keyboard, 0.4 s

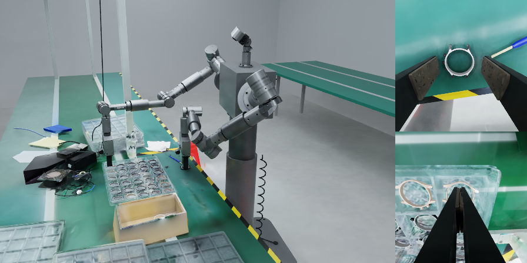R -467 808 1716, -1 100 0, -32 0 95, 0. L -67 823 1743, 0 100 0, -14 0 99, 59. Base. Head -15 52. Camera 837, 0 34 94, 100 0 0

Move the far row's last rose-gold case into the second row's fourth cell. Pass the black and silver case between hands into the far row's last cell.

R> f11 w1 L> a1 f10 x1
